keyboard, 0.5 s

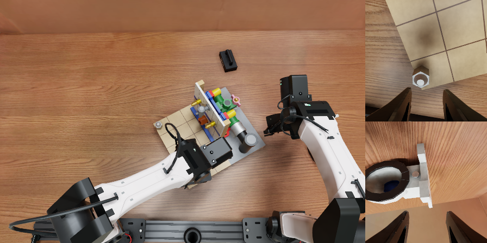R 367 734 281, 55 80 24, -15 -19 97, 42. L 22 793 130, -1 100 5, 98 0 18, 34. Camera 888, 0 93 36, 100 0 0

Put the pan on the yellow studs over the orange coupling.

R> d4 f5 w2 k1 q3 l3 x1
